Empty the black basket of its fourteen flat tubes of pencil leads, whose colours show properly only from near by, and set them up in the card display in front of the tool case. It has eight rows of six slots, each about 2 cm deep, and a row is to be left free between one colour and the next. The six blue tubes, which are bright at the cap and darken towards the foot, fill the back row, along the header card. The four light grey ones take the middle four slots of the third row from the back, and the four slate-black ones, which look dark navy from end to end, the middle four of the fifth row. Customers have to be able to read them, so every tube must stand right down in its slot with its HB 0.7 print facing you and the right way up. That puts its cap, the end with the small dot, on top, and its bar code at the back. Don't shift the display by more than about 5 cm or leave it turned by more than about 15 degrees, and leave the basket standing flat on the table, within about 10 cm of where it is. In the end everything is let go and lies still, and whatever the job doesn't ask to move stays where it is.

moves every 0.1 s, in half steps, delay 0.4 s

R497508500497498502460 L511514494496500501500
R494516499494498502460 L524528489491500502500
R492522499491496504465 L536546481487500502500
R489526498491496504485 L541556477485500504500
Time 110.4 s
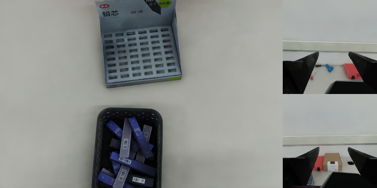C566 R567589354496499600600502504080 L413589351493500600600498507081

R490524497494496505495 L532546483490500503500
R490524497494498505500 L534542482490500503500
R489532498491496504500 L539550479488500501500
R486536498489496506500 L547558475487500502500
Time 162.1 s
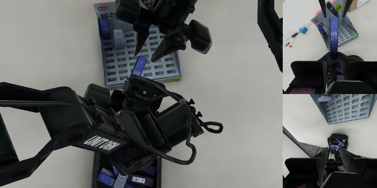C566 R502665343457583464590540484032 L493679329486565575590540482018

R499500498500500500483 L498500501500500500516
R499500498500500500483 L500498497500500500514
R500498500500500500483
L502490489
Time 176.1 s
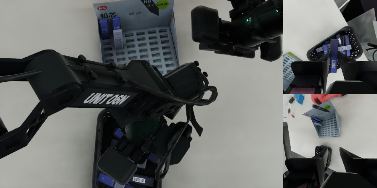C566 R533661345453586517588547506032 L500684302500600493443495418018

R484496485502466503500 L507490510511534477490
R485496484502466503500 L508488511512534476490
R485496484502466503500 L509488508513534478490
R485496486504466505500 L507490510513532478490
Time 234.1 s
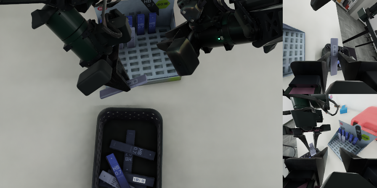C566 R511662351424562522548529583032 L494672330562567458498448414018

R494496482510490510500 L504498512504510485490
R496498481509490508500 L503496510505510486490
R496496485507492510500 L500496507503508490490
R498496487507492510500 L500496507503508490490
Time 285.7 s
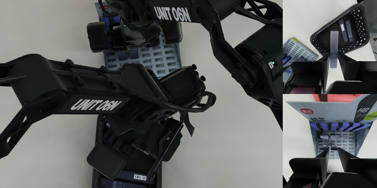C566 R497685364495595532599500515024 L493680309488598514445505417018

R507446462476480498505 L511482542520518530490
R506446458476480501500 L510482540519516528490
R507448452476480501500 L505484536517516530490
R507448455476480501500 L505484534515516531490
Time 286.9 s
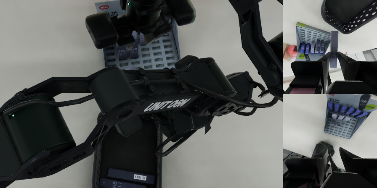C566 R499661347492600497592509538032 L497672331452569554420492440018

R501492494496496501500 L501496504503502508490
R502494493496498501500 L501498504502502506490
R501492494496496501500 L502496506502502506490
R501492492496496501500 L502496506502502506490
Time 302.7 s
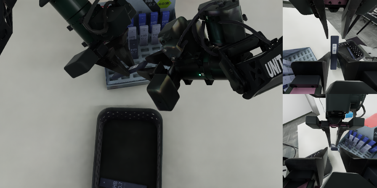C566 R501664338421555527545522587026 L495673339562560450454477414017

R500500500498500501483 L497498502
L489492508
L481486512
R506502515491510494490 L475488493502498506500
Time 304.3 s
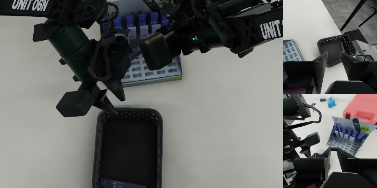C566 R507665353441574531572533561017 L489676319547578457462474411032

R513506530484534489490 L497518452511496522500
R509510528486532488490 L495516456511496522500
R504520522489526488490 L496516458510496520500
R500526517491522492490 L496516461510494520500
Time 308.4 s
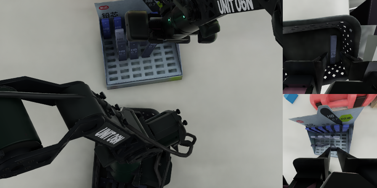C566 R510681365470590532595526516017 L492703289497599488484488402032

R502504499500500493490 L502512499
R494508499498502487490 L502510499
R493506500499502486490 L502506499500500500468
R493504500500502487490 L500502500499500498468
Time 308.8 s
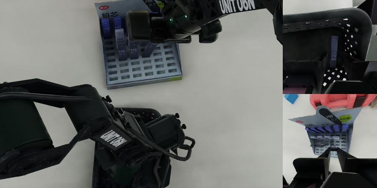C566 R511681365469590532595527516017 L491706289497599488484488402032

R490504500499502488490 L500500500500500500480
R491504502498500487490 L500500500500500500483
R491504502499500488490 L500500500500500500483
R496502501501500494490 L502500499500500500483
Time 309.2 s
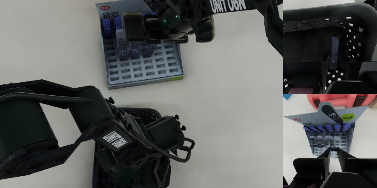C566 R510682365476592531597520517017 L492708289497599489484488402019

hold
hold
hold
hold
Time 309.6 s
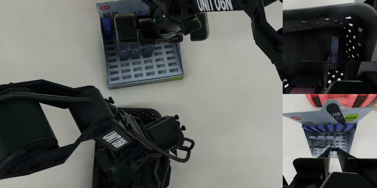C566 R508682365483594531598513516017 L492708289497599488484488402018

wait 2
R487504502499502486490 L500488500
R472508503498502474490 L500476500
R475510503500502480490 L497460500
R487512500500500493490 L497450500
R497512500 L500436500
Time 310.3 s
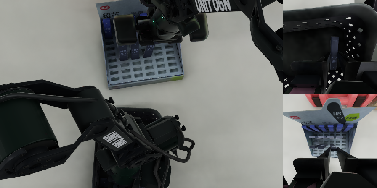C566 R508683366485594531598511516017 L492708289497599488484488402018

R498508501 L500430503
L498448501
R501502502500500500514 L505456516507508502490
R498502501500500500507 L516452535516514505490
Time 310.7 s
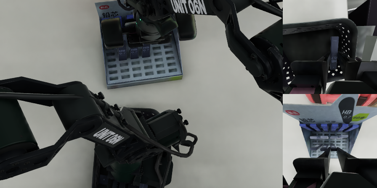C566 R504685366496595530599500515017 L492699289497599488484488402018

R501502502500500500506 L522456546523518508490
L520470547526518508490
R499490498 L523478548527520510490
R500480497 L521482549527520513490
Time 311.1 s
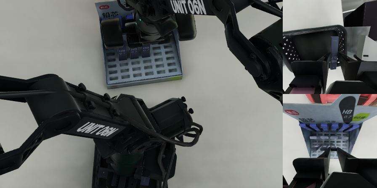C566 R504685366496595530599500515022 L493689291496600491481491402018

R503464488 L520484547526520515490
R503454478498500497500 L519486543526522515490
R503446463494498492508 L519484543526522515490
R501448454489496488508 L519484543525520517490
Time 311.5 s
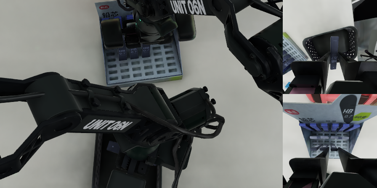C566 R504685366495595530599500516024 L497683300491599507471504404018

R504454452488494487506 L517486540526518518490
R504460455488494487500 L516486538526518518490
R502466456488494487500 L515486536524518519490
R503468458488496487500 L515486534523518521490
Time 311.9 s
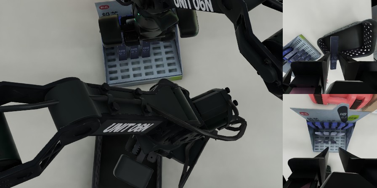C566 R504675360498596527599497517029 L501680310482594529454518413018

R503472460488496487500 L513488530524518522490
R501470464489494488500 L511488529524518522490
R502472466487494490500 L513488528523516521490
R502474466486494488500 L512490523521516522490
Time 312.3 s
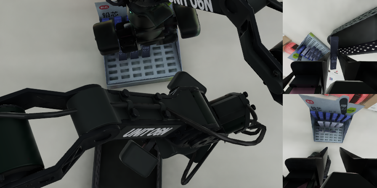C566 R505668351506598519597490521033 L504677318476585547441526423018

R503476468486494488500 L511490522522514523490
R501480472486494488500 L508490521522512523490
R502488483492498493500 L506494511512508513490
R502490486492498493500 L506494508511508512490
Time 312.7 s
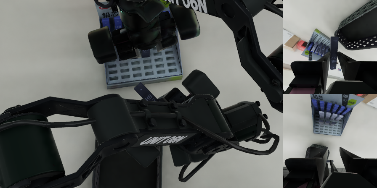C566 R505662344514599511595484526033 L507675323471572563428527436018

R504488485491496492500 L503496510512508516490
R500488490492496493500 L504496509512506513490
R500492487491498494500 L503498508510506513490
R500492490492496493500 L503496508510506513490
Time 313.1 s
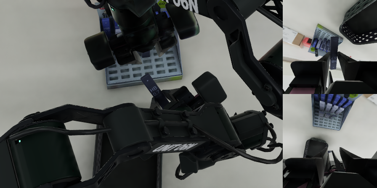C566 R505658339520598504593480530033 L508674327467560573421524444018

R500492490494496495500 L504496505508504511490
R500494493495498496500 L501498504506502508490
R501496494 L504498505505502504490
R501494492 L502498506504502505490
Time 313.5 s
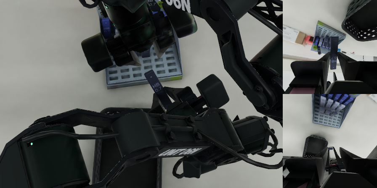C566 R505656337524597499592478533033 L509673329466551579416521450018

R503494490 L504496505504502505490
R501494494
hold
hold
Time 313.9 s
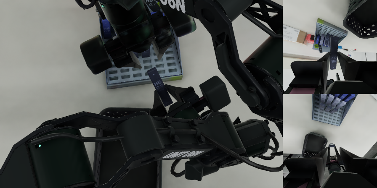C566 R505655335526596496591477535033 L510672330465546582414519452018

hold
hold
R504512502497500500500
R506522501
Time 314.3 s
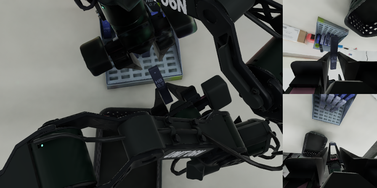C566 R505654334526596496591476535033 L510672330465545582413518453018

R507528500
R507530500
R507524500
R506520498
R503512498500498500467
R503506500500498500467
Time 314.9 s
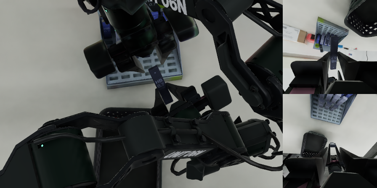C566 R506658334527596495591477535033 L510672330465545582413518453018

R500502500500500500480 L500500500500500500516
R500502500500500500483 L500502500500500500516
R500502500500500500483 L502498499500500500514
R502500499499500498483 L500498497
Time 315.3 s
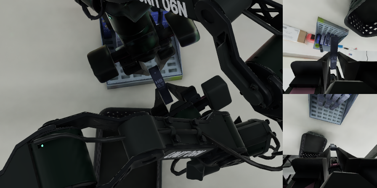C566 R507661334526596495591477535019 L510672330465545582413518453018

L505494486
L511488477
R501504504501500502490 L502488476504498482500
R503504508502500503490 L488490481508494467500
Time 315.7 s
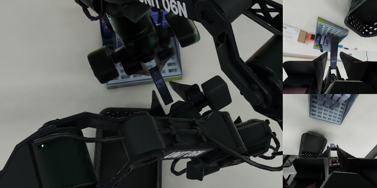C566 R507662334526596495591477536017 L510672330465544582413518453032

R504502512504502505490 L480496493510490460500
R505502516505502506490 L477500499510490460500
R505504521506504508490 L475504503509490461500
R506506525510504510490 L475504506507490460500
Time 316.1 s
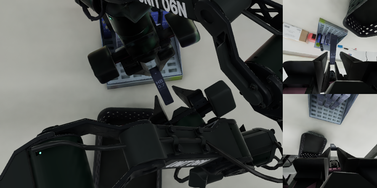C566 R508662334526596495591477535017 L511670326467545583415524453032

R509508528510504510490 L478504507506490458500
R510508530510504513490 L479506508506490458500
R511508532510504513490 L479504508505490459500
R512508533510506513490 L479506508505490459500
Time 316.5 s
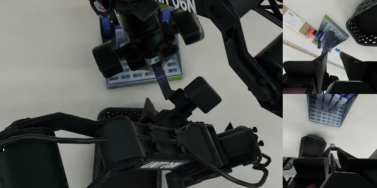C566 R509663338522598498592480533017 L506670326474548584428549450032

R509506533509506516490 L480506507503490460500
R508508534510506517490 L483504508505490459500
R509510533510506517490 L482504506503488460500
R511510532509506516490 L482504506500488460500
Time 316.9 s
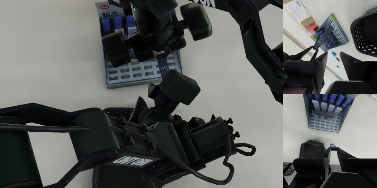C566 R511665344514599504595485529017 L501671328482550584449568448032

R511508532512504516490 L483504508499488458500
R511506532510504517490 L483506508500490460500
R510506530510506517490 L483504508500490460500
R507506530510506517490 L483504508497488460500
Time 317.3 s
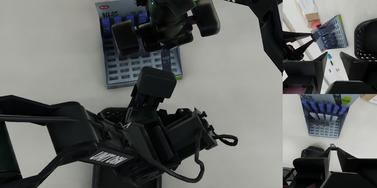C566 R513667349505599510597493525017 L498672329489552585470579447032

R507506527510506517490 L485504506496488461500
R509506526509506518490 L486504505497488460500
R506506525509506518490 L486504505496488461500
R506506525509504518490 L486504505495488459500
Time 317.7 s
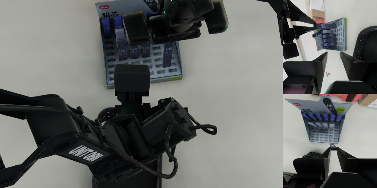C566 R516669356493598518598503521017 L494672331498554584501584446032

R504506522509504518490 L489504506495488459500
R503508518509504518490 L488504504493488460500
R502510516508506514490 L488504504491488462500
R500512513505504514490 L488506504491488462500
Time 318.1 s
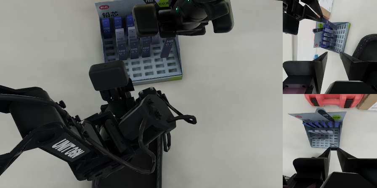C566 R517671361482595525598514517017 L491673332505556583528579445032

R499512508502502506490 L491504504491488462500
R498514507 L491504504491488462500
R496512505 L491506504489488461500
R496510505 L492506503489488461500
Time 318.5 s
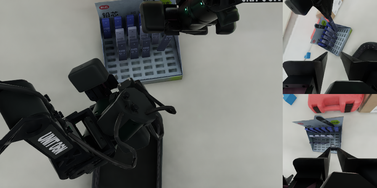C566 R518673365473591531596524516017 L489674333513557581553565445032

R498508504 L494506502487488462500
R498506504 L493506500487488462500
R496506501 L494508502485488464500
R496506501 L494506502485486464500
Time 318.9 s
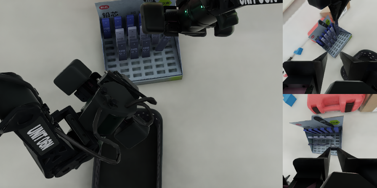C566 R518675366471590532596525515017 L487674334521557579571547447032

R497504502 L496510501485488466500
R498504501 L497512500486488468500
L497508500491494482500
L499502498497498492500
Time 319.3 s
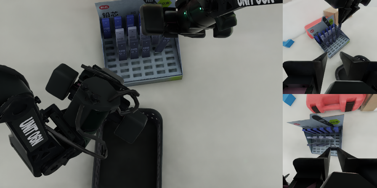C566 R518677366471590532596525515017 L486676334530558576586519452032

hold
hold
hold
hold
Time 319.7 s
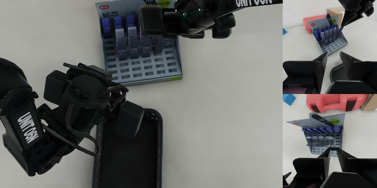C566 R517678366471590532596525515017 L486677334535558574591500458032

R498504497500500503490
R498506494500502503490
R499508496
R502508499
R500508500
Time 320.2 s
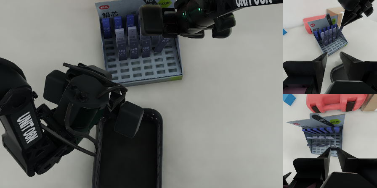C566 R517678366471590532596525515017 L486677334535557574590500457032

R500508500
R500506500
R500506500
R500504500
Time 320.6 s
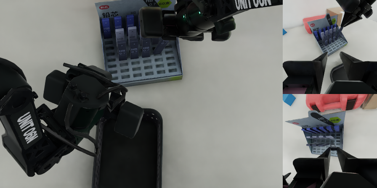C566 R517679366470590532595526515017 L486677334535557574590500457032

R500506500
R500502503
R502504503
R506502505
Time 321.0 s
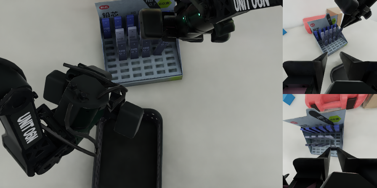C566 R517680366470590532595526515017 L486677334535558574590500457032

R508502501
R507502500
R507504500
R499504498498500494490
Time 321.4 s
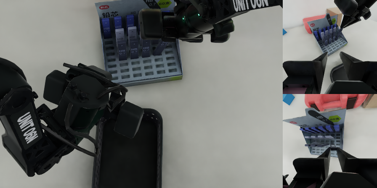C566 R517681366470590532595527514017 L486677334535558574590500457032

R494504499498502487490
R491504502499502486490
R491506502499502486490
R494504502500502487490
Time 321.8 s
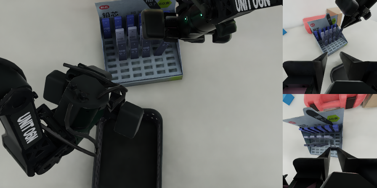C566 R518681366470590532595527514017 L485677334535558574590500457032

R491504502499502488490
R490504500499500488490
R496502501500500493490
hold
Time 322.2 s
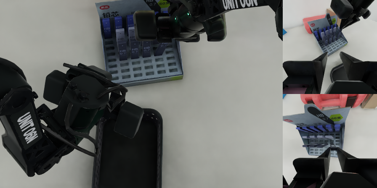C566 R516682366479593531597518514017 L485677334535558574590500457032

hold
hold
hold
R488506501499502488490
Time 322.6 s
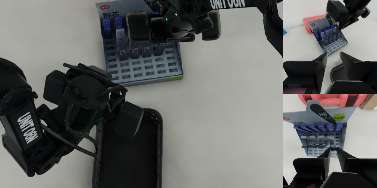C566 R515682366485594531598511514017 L485677334535558574590500457032

R474510502498502474490
R476510501500500480490
R486512498500500493490
R499510498
R500508500
R498502501501500502514
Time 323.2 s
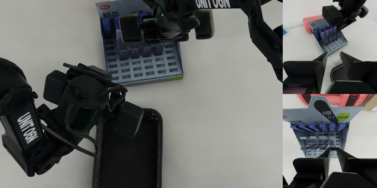C566 R512684366495595530599501513017 L485677334535558574590500457032

R500504500500500500507
R499502498500500500505
hold
R500490497
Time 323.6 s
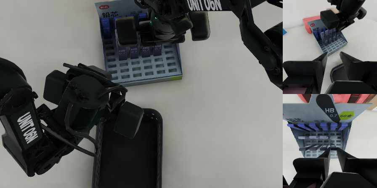C566 R511685366496595530599500513017 L486677334535558574590500457032

R500480497
R504466495
R508454491
R518440484500500500509
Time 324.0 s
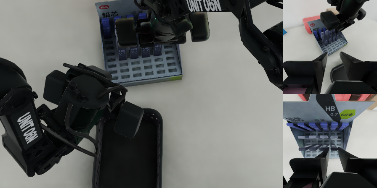C566 R511686366496595530599500513024 L486677334535558574590500457032

R528434477500500500509
R533444478500500500506
R531456482
R522472486
